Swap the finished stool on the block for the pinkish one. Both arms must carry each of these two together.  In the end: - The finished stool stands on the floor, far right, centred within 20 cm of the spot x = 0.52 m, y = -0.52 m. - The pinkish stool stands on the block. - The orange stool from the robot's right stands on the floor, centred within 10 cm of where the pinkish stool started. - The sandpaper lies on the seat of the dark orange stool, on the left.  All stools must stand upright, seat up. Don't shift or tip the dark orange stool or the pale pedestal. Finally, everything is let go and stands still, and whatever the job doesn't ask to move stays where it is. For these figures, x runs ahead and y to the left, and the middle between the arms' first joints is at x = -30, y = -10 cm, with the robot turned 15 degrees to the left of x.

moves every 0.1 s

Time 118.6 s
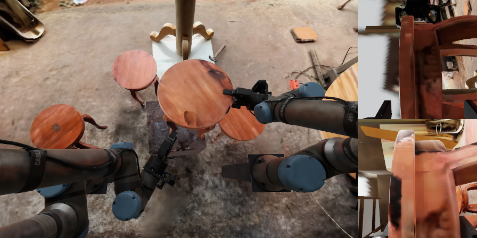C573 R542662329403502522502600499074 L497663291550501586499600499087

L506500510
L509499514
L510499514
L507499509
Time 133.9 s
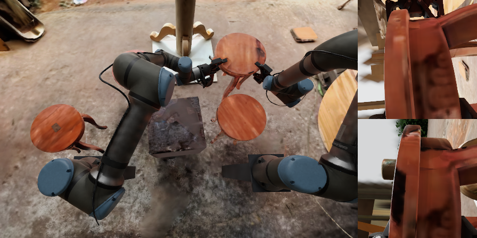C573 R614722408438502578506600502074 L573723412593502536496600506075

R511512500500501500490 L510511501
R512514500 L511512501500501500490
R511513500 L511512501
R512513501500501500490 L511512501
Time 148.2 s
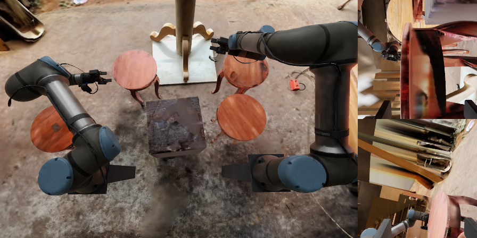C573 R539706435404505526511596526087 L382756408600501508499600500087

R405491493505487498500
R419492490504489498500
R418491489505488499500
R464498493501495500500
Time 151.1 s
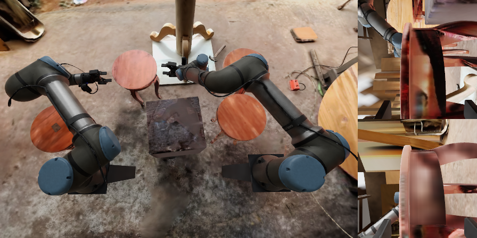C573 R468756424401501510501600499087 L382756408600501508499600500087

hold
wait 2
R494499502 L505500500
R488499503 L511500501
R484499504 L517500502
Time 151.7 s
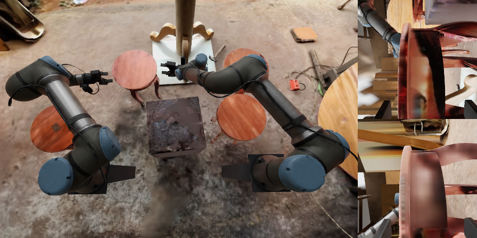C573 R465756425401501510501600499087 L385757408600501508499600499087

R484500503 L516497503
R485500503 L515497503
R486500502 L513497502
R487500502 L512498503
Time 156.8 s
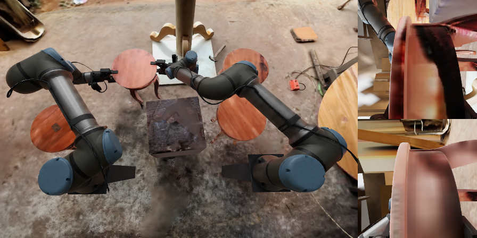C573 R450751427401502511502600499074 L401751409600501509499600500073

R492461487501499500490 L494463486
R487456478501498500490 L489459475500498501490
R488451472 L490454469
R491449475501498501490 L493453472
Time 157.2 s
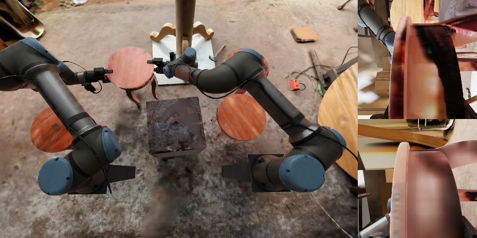C573 R447740420400502509502600499074 L398738402599501510499600499073

R498445479 L499450478
R501443482 L502448482
R506441486501501500490 L506446488
R507441488 L507446490
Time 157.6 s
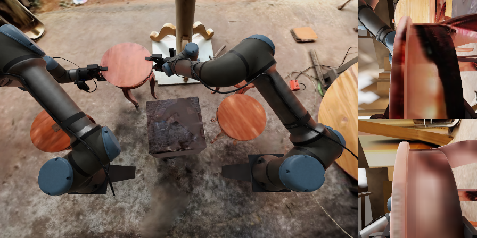C573 R448721413400502508502600499074 L398720394599501510499600500073

R510441489501502500490 L509446491501501500490
R511442490 L510446492501502500490
R512442491501502501490 L511446493
R512442492 L512446494500502500490
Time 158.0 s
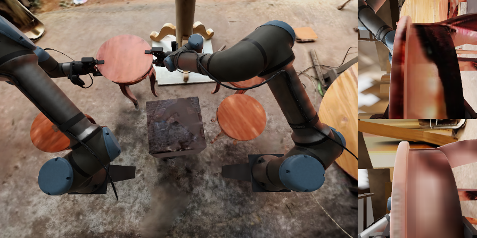C573 R452700408401502511502600500074 L402699391600501508499600500073

R513442491500502501490 L512446493
R512441491 L512446493500502500490
R512441491501502501490 L512446492500502501490
R512441491501502500490 L513447493
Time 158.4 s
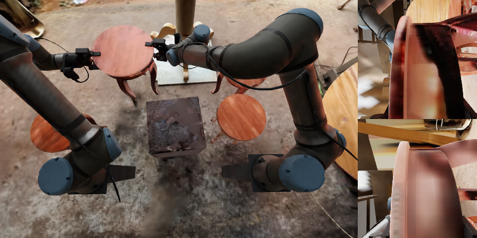C573 R457680404401502513502600499074 L406679389600501506499600500073

R515443488 L515448490500502500490
R517444485501502500490 L517449487500502500490
R512464489 L512468490
R506482495 L506486495
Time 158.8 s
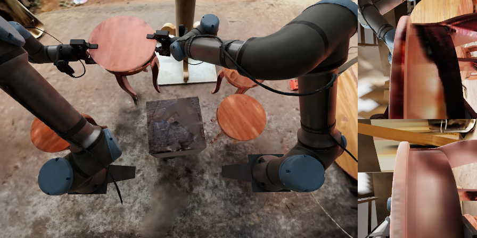C573 R462665400401503515503600500074 L411664385600502504498600500073

R500495501
R500496501
R500496501
R500496501
R500496501
R500496501
R509483489500501501490 L510486490500501500490
R519469478 L519473480
R521471476 L521473478
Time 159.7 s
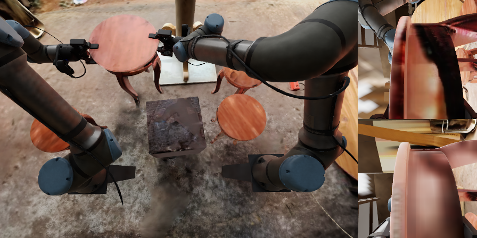C573 R466659396401502516502600499074 L415659381600502503498600500073

R514483483501501500490 L514485485501501500490
R510493488 L510494490
R510493488 L510494489
R509493488 L510493489
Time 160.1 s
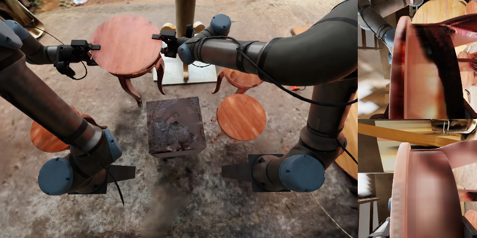C573 R470656391401502517502600500074 L419656376600501503499600500073

R510493488 L510493489
R509493488 L509493490
R509495488 L509496490500501500490
R509497487 L510497489
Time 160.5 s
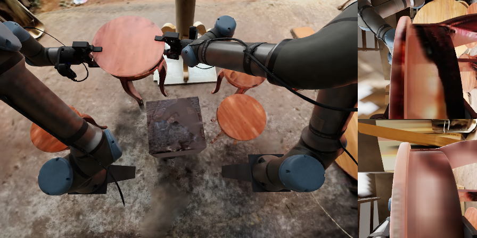C573 R473654387401502517502600500074 L422654372600501502499600500073

R510498487500501500490 L510498488
R510498486 L511498487
R510498487 L510498488
R510498486 L510499488
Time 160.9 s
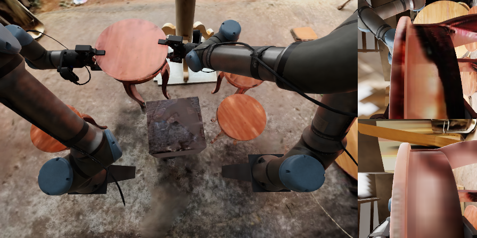C573 R477653382402502518502600500074 L426654368600501502499600500073

R509498487 L509498489
R509499487 L510499489
R509499487 L510499489
R510499486 L510499488500501500490
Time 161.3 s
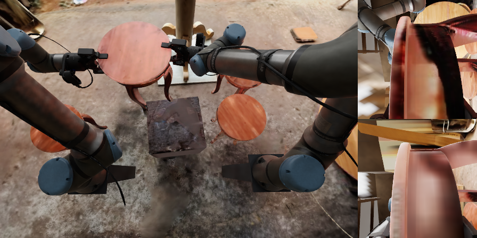C573 R480653378402502518502600500074 L429653363600501501499600500073

R510499486 L510499488
R510499486 L510499488
R510499487500501500490 L510500488
R509499488 L509499489
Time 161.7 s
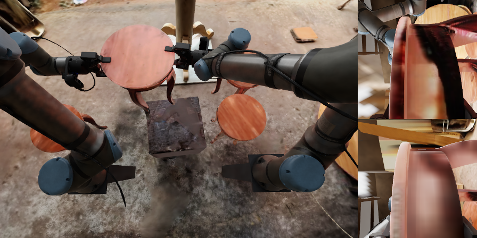C573 R484653373402502518502600500074 L433653359600501501499600500073

R509499488 L509499489
R510499487 L510499489
R510500486 L511500488
R510500486 L510500488
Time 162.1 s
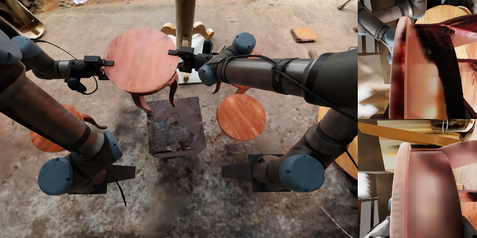C573 R488653368402502519502600500074 L437653355600501500499600500073

R510500486 L510500488
R510499486 L510499488500501500490
R509499488 L509499489
R509499488 L509499489
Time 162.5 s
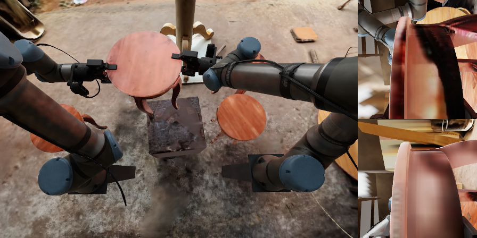C573 R491653364402502519502600500074 L440653350600501500499600500073

R509500487500501501490 L510500488
R510500486 L510500488
R510500486 L510499488
R510499486 L510499488
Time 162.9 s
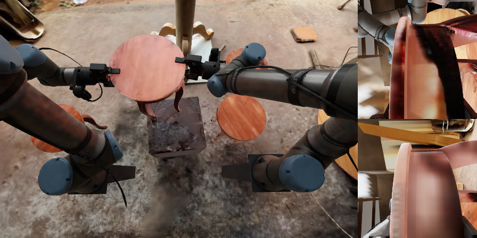C573 R495653359402501520501600500074 L444653346600501499499600500073

R510500486 L510499488
R509500487 L509500489
R509500487 L509500490501501500490
R510500487 L510500489
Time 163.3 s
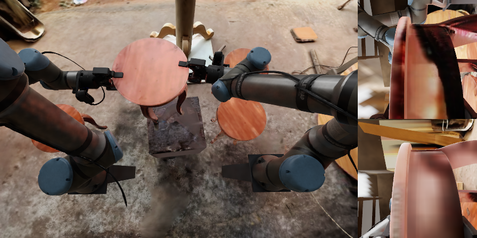C573 R498653355402501520501600500074 L447653342600501499499600500073

R510500486 L510499488
R510500486 L510499487
R510500486500501500490 L510499488
R510501486 L510500488
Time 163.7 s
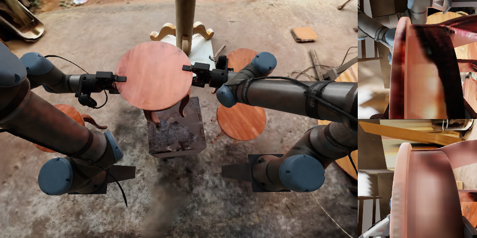C573 R502653350402501520501600500074 L451653337600501498499600501073

R509501488 L510500490
R509501488 L510500489
R510500487 L510499489
R510500485 L510499487
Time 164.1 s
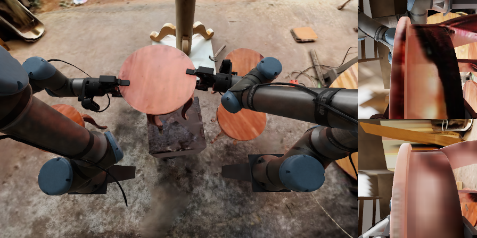C573 R505653346402501521501600500074 L454653333600501499499600501073

R510500485 L510499488
R510501486 L510500488500501500490
R510501486 L510500489
R509501487 L509500489
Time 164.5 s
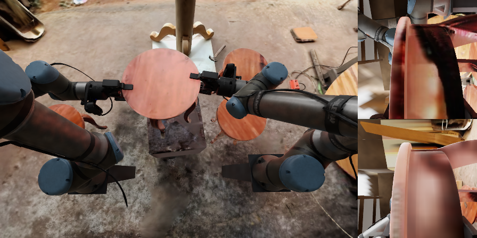C573 R509653341402501521501600500074 L458653329600501498499600501073

R509501487500501499490 L509500488
R510502487 L510501488
R510503486 L511502488
R511504486 L510502488
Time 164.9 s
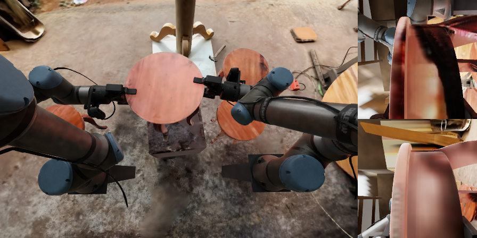C573 R512653337402502522502600500074 L461654324600501497499600501073

R510504486 L510502488
R510504486 L510502488
R509503489 L508502491
R506508492 L505507494
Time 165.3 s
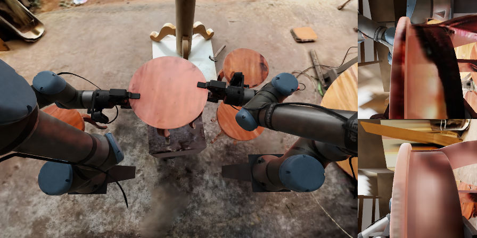C573 R516654332402502522502600501074 L464655320600501497499600501073

R503513495 L503512497
R502518497 L502516499
R501516498 L501514499
R501514498 L501511500
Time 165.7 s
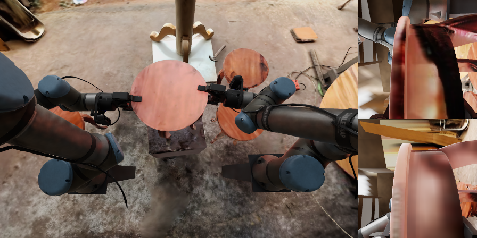C573 R516659332402502522502600501074 L465660319600501497499600501073

R501512498 L501509500
R500508498 L500506500
R500505498 L500503500
R500502499499500500514 L500500500500501500514
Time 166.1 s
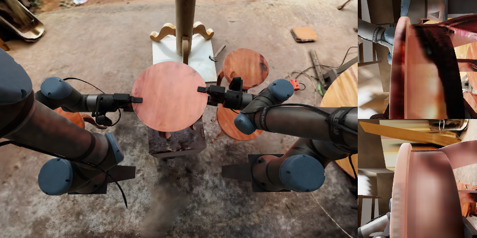C573 R516661331402502522502600501074 L465662319600501497499600501073

R500502499499500500514 L500500500500501500514
R500502499499500500514 L500500500500500500514
R501503499500500500508 L500500500500500500510
R501503499
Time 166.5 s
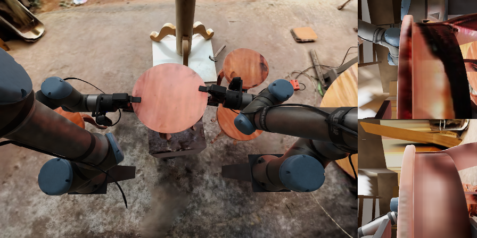C573 R516661332402501522501600501087 L465662319600501497499600501087

R501503498
R501503499
R501503499
R501502499
R501502499
R501502499
R501505499 L500503501
R501508499498500499500 L500506501499499500500
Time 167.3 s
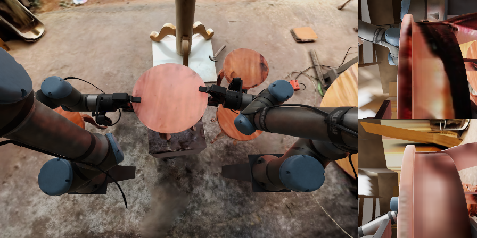C573 R516661331402501522501600501087 L465662319600501497499600501087

R506508498 L494505501
R512505497 L488502500
R517503496 L483500500
R517502495 L483500500
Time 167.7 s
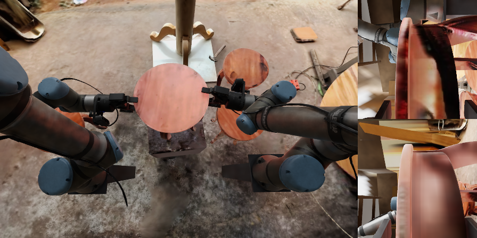C573 R520662331402501522501600500087 L461663319600501497499600500087

R515502495 L485500501
R515501496 L485500501
R516501496 L485500501
R517501496 L484500500
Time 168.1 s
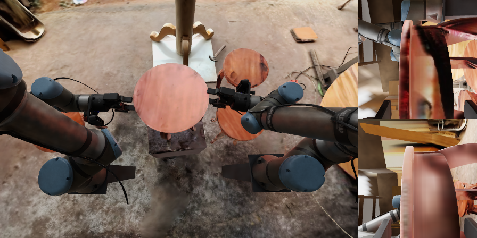C573 R526662329402501522501600500087 L456663320600501497499600500087

R516501495 L485499501
R514501496 L486499501
R511501496 L488499501
R508483497500500500460 L492481500
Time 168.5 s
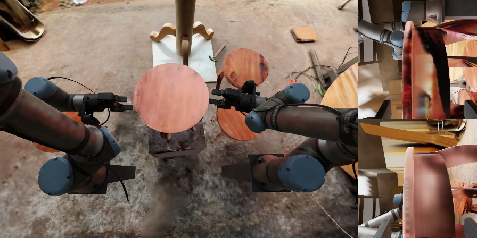C573 R530661328402502522501600500086 L451662320600501497499600500087

R505463498500500500460 L496462500
R503468499500500500460 L498467500
R501487499499500500460 L499487500
R500503499499500499460
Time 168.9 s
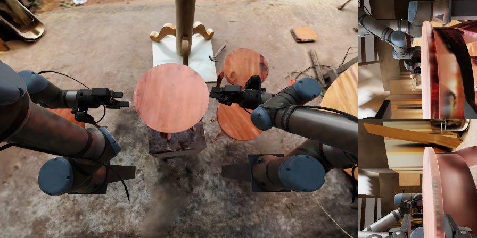C573 R531652328402501522501600500043 L450653320600501497499600500087

R500503499499500499468
R500502499500500499483
hold
hold
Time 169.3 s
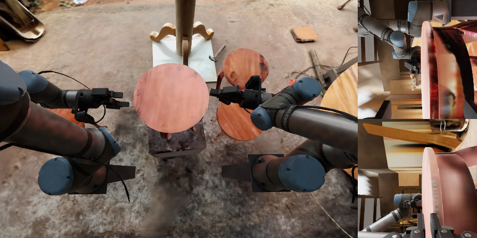C573 R531652328402501522502600500011 L450653320600501497499600500087

R501502499
R501502501
R502503509
R504504520499499500500
R508506533
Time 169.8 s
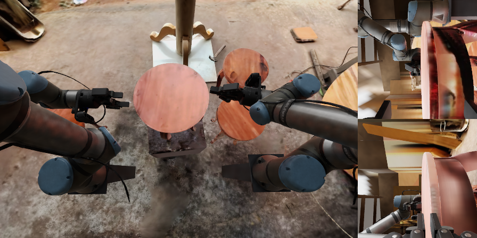C573 R532653333402501521501600500011 L450653320600501497499600500087

R514510543499498500500
R523516552
R536525557500498500500
R550534560500498500500
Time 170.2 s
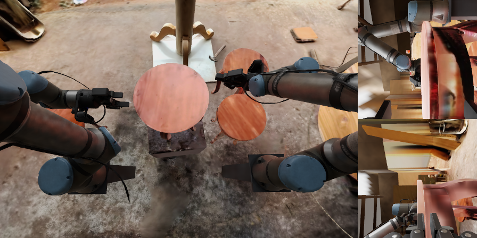C573 R541659352402501519501600500011 L450653320600501497499600500087

R565543559500497500500
R580553553500497500500
R594563543499497500500
R605572529499497499500
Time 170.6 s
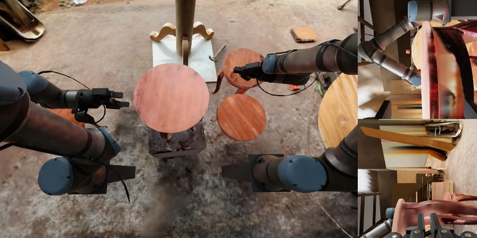C573 R571678370401501515501600501011 L450653320600501497499600500087

R611578514499497499500
R613582497
R610584482499498500500
R602582468499498500500
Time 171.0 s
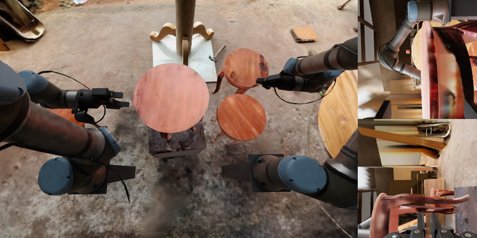C573 R612707369401502512502600501011 L450653320600501497499600500087

R590578460499497499500
R575569456
R559559458
R542544465500499500500
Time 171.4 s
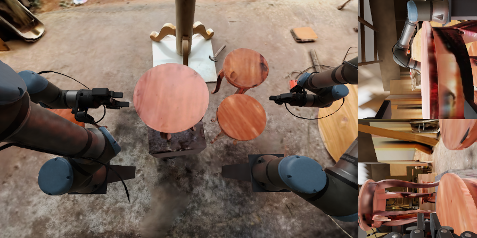C573 R636729356401503510503600501011 L450653320600501497499600500087

R525528477
R510513489
R502505496
R499502498
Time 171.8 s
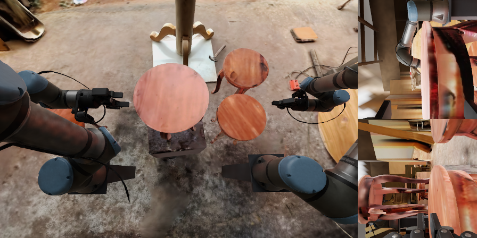C573 R643736351401504509504600501011 L450653320600501497499600500087

R499501498
R499501498
R499501498
R499501498
R499501498
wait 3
R499513495499495501500
R496540485499484501500
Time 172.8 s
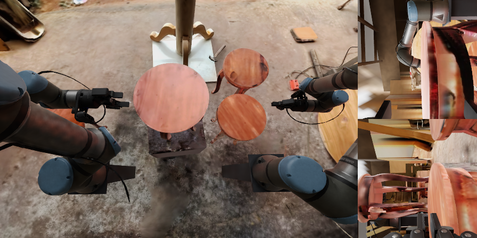C573 R642739349400503505503600501011 L450653320600501497499600500087

R493564475499474501500
R494560475499476501500
R497532485499487501500
R499508496500496501500
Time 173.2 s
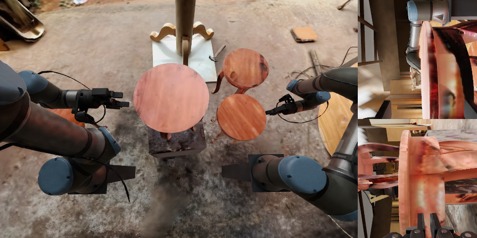C573 R641756342402501482501600500011 L450653320600501497499600500087

hold
hold
hold
hold
